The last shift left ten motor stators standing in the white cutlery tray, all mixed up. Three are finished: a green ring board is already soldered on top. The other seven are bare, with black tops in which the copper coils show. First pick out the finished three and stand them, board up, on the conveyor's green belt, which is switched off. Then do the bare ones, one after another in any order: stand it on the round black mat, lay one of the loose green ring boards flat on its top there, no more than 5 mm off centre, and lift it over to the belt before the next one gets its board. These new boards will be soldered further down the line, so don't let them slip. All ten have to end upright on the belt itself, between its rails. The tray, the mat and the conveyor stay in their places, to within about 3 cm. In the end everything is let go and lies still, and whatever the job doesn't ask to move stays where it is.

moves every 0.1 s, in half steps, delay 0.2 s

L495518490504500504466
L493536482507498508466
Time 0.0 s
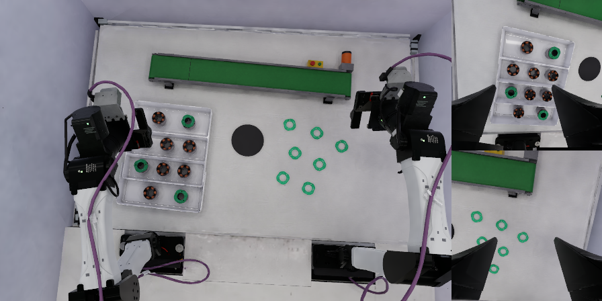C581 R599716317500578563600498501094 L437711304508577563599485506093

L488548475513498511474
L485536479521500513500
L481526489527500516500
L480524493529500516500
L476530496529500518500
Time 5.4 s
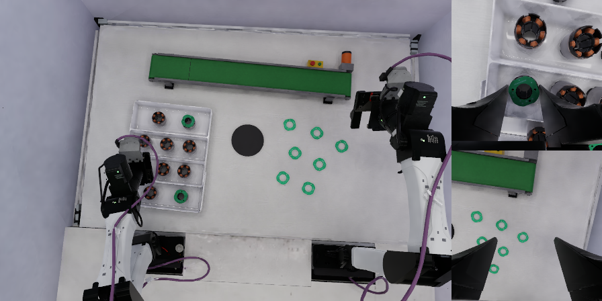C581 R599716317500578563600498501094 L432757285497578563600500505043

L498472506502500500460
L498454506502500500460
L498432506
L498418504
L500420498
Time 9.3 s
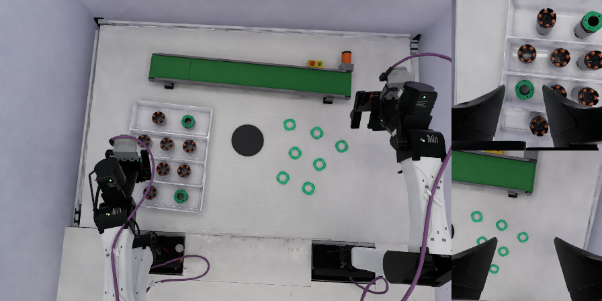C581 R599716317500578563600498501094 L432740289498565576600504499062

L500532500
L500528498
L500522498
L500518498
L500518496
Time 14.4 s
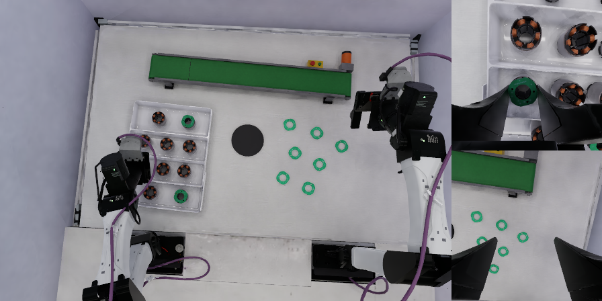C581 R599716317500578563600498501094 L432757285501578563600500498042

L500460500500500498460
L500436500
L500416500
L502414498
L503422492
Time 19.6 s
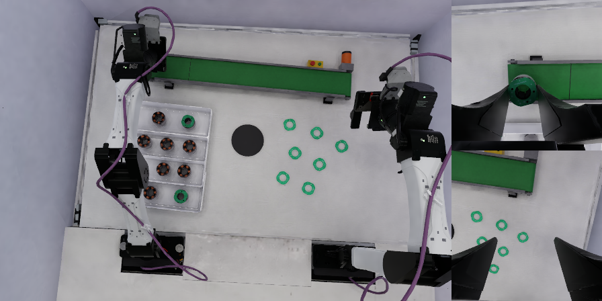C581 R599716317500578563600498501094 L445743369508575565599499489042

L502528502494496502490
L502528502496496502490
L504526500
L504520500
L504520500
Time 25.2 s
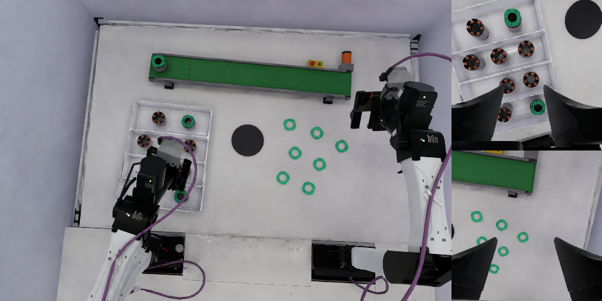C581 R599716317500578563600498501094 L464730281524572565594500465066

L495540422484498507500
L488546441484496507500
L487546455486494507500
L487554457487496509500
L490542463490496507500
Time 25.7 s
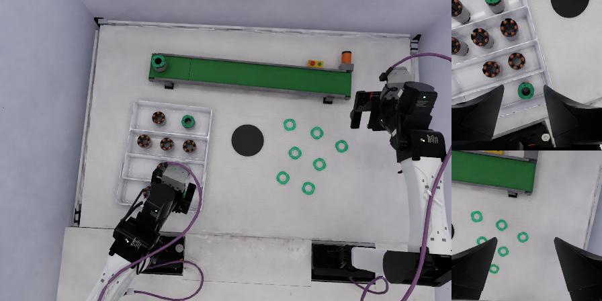C581 R599716317500578563600498501094 L467734267528573563592498461066

L488534473492496507500
L487530481494496506500
L487528487494496506500
L491524491494498504500
L493520492
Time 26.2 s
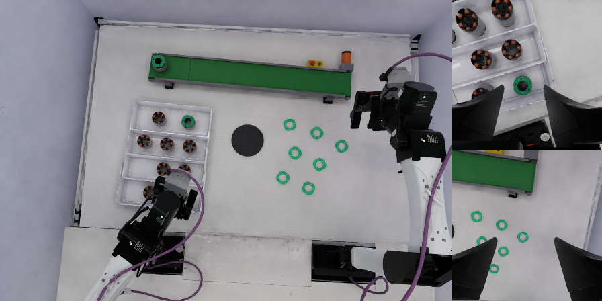C581 R599716317500578563600498501094 L467742262526575560592499462066

L496518494
L496516494
L496508494
L496504496
L496500496
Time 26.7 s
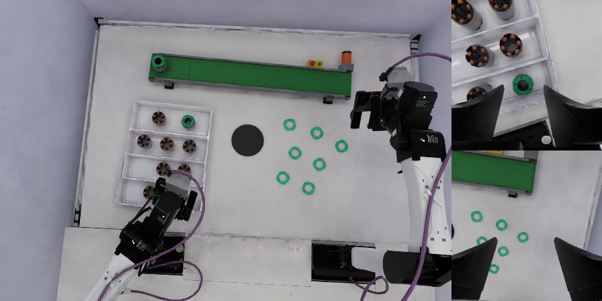C581 R599716317500578563600498501094 L466745262525576560593499462066

L496502496
L496502494
L494502494
L494504494
L494502494
L494502494
L496502494
L496502496
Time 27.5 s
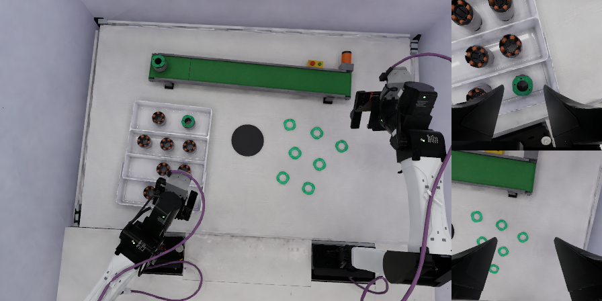C581 R599716317500578563600498501094 L466745262526576560593499462066

hold
hold
hold
L502496502
L502496502
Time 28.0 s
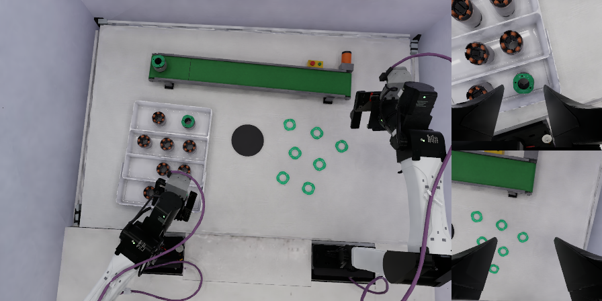C581 R599716317500578563600498501094 L466745261524577559593499462066

L502496502
L502496502
L502496502
L502496502
L502508502
L502522502
L500534502
L500546502
L500540502
L502532506
L505526508
L502530506
L500530504
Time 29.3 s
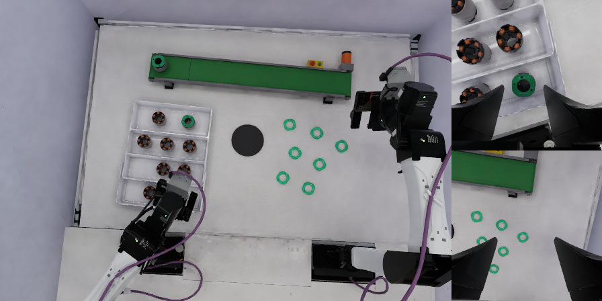C581 R599716317500578563600498501094 L466751261524577559593500462066

L500528504
L502526504
L502530502
L500528502
L500522502
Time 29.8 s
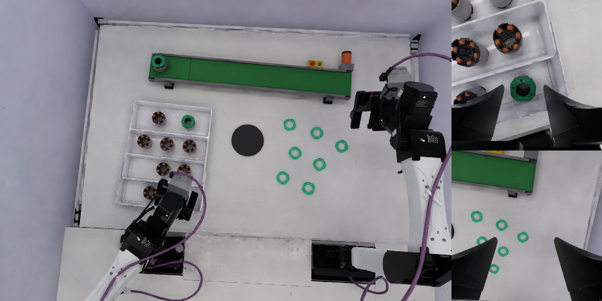C581 R599716317500578563600498501094 L466754261524577559593499462066

L500516502
L500512502
L500514500
L498514500
L498512500
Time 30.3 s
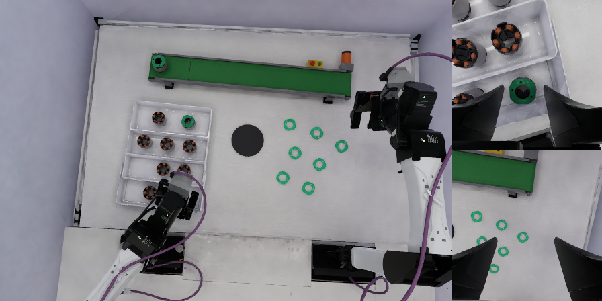C581 R599716317500578563600498501094 L466755262525577559593499462066

L500506500
hold
hold
hold
hold
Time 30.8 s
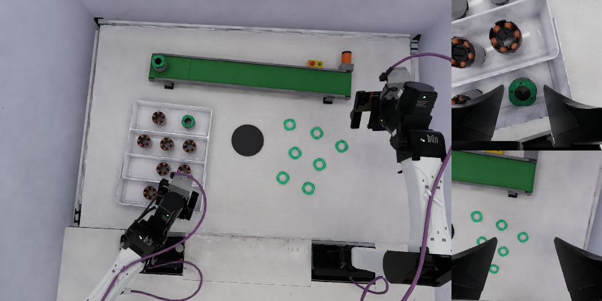C581 R599716317500578563600498501094 L466757262525576559593499462066

hold
L500502498500500500490
L500502498500500500490
L498502500500500500460
L500498500500500500460
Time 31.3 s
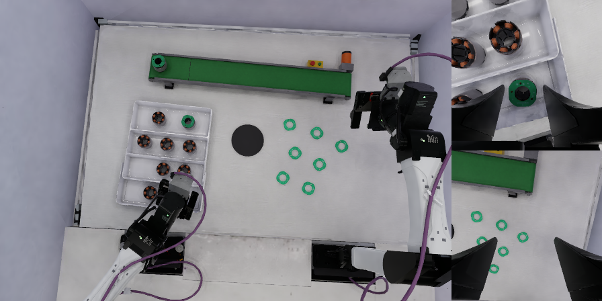C581 R599716317500578563600498501094 L466757261525577559593499462057

L500498502500500500460
L502498500500500500460
L500476500500500500460
L500454500500500500460
L500426500
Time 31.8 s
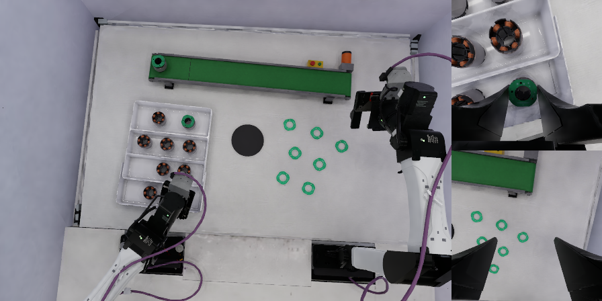C581 R599716317500578563600498501094 L466757261524577559593500462044

L502402504
L504392506506500496490
L500400502
L498432496
L498458494
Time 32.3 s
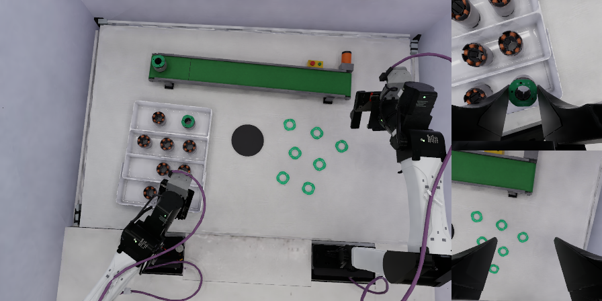C581 R599716317500578563600498501094 L466744262525576560593499462044

L498476496
L500482498
L502478502
L504476504
L504476506
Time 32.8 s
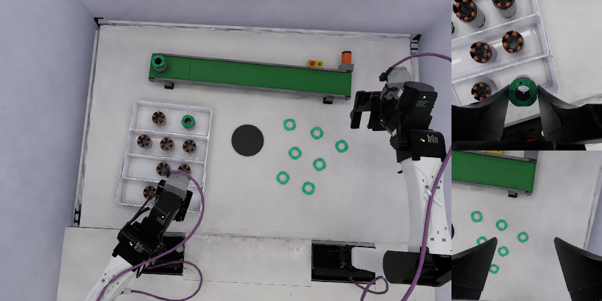C581 R599716317500578563600498501094 L465742261524578558593500462044

L504482506
L502492502
hold
hold
hold
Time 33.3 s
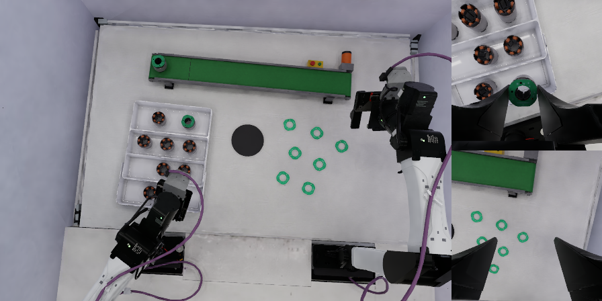C581 R599716317500578563600498501094 L466739261525576560593499462044

hold
L500498526500498500490
L497498550500496500490
L497496578502494500490
L500490598508494497490
L507482608512498495490
L509478614516498493490
L508476616518498495490
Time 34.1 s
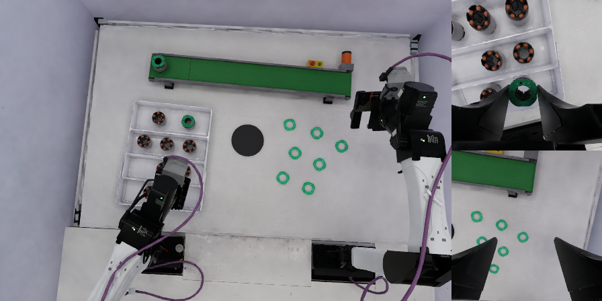C581 R599716317500578563600498501094 L463742271518581556595500469044

L508478616518498495490
L505476614518498495490
L504476616518496495490
L501478614516496495490
L499480612514496495490
